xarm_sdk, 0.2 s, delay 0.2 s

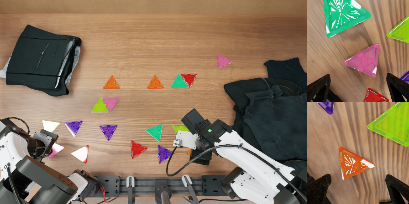R 136 -144 43, 0 -1 -100, 98 -22 0, 85. L 124 414 45, -1 -1 -100, 93 -37 0, 85. Camera 26 28 899, 32 0 -95, -1 -100 0
right.set_servo_cartesian([136.4, -143.9, 43.3, -179.9, 0.4, 77.2])
right.set_gripper_position(785)
left.set_servo_cartesian([124.4, 414.2, 44.6, -179.8, 0.9, 68.1])
left.set_gripper_position(784)

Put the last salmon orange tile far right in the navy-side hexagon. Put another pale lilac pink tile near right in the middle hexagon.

right.set_servo_cartesian([136.1, -143.5, 28.9, -179.8, 0.4, 77.1])
right.set_gripper_position(791)
left.set_servo_cartesian([128.3, 416.0, 30.0, -179.7, 0.8, 68.1])
left.set_gripper_position(789)
